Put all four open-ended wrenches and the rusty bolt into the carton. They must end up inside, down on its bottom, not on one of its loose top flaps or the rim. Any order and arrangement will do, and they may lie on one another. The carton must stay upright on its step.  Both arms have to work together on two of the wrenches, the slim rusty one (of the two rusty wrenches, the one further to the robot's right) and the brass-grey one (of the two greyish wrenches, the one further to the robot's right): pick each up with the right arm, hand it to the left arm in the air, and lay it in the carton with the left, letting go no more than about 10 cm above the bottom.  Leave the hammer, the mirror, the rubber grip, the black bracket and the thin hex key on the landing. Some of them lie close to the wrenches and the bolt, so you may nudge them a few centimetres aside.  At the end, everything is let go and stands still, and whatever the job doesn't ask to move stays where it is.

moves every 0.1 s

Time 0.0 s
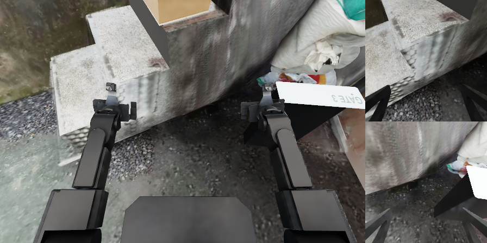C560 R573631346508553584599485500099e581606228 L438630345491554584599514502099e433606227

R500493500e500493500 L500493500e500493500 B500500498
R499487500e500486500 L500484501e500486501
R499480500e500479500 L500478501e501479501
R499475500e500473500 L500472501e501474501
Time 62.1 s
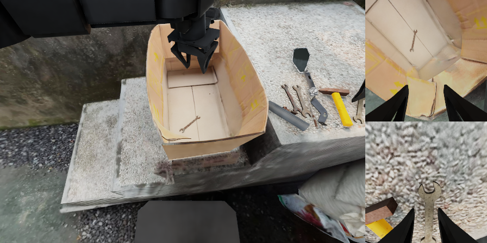C560 R646609332498600501585502447033e640532260 L510578337514599497583486446049e433515312

R502504497
R502504497
R502504497
R502504497
R502504497
R502504497
R502504497
R502504497
R502504497
R502504497
R502504497
R502504497
R502504497
R502504497
R502504497
R502504497
R502504497
R502504497
R502504497
R502504497
R502505497
R502506497
R502506497
R502505498
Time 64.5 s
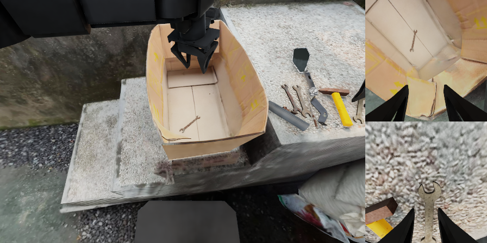C560 R646609332498600501585503447033e640532260 L510578337514599497583486446049e433515312

R502505498
R502505498
R502505498
R502505498
R502505498
R502505498
R502505498
R502505498
R502505498
R502506498
R502506498
R501503498499500499467
R502501498499500499467
R497501500499498499481
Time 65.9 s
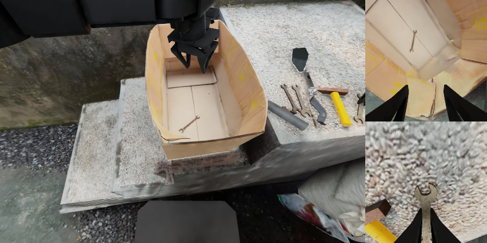C560 R648609332498600501584502446011e640532260 L510578337514599497583486446049e433515312

R495501500499498500490
R495501500500498500490
R495501501500498500490
R495501500
R495501500
R495501500
R495501500
R495501500
R496501500
R496501500
R496501500
R496501500
R496501500
R496501500
R496501500
R497501500
R497501500
R497501499
R496493500
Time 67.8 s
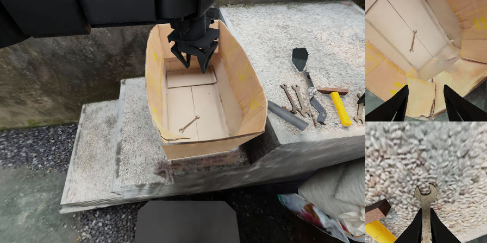C560 R648609332499600501584502446011e640532260 L510578337514599497583486446049e433515312

R494485500
R488471503502500503490
R487459506505501505491 Le502488500
R479450510510502509490 Le503486500
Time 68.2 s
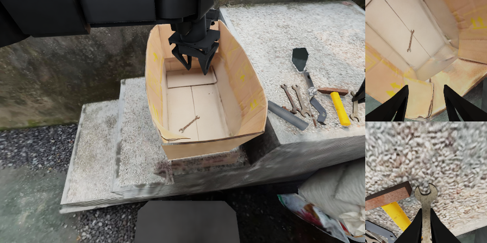C560 R638604332492600500586507449011e641530259 L511579337516599496583484447049e433514312

R471448511512503512491 L497498502
R460456511512501512491 L500497502
R451463512512500513491
R446471509512500514491
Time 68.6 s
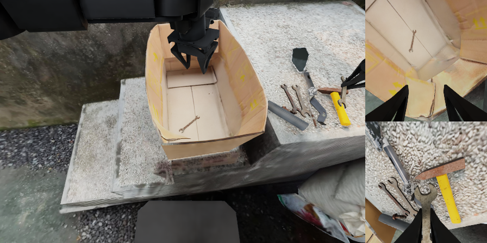C560 R618592335474596514582529450011e642529256 L510579337515599497583485447049e434512312

R445479507511501514491 Le503490500
R443484505510500514491 Le504489500
R440482508511499514491 L498498503
R438481508511499515491 L500498501
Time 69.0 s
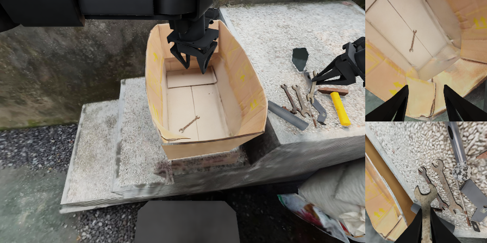C560 R594589337456586525573551455011e641535256 L510579337515599497583486446049e434510312

R439481507510499515491e491536503
R441483507510500514491e486546504
R438483509511500516491
R439480508510499516491 L507497498499499496500
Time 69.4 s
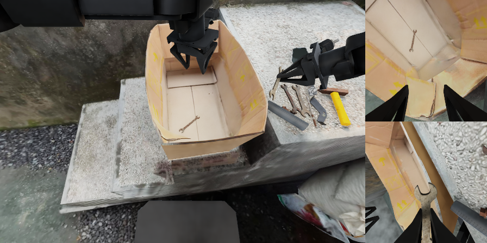C560 R567586339439571534561570463011e634553258 L510579337515599497583485447049e434511312

R444480510511501515490e471552508 L513493495499497491500
R446482508510501515490e464557507 L522488490499496485500
R445486506509500515490 L529487483498496481500
R462485507507500510490 L528492482497495481500
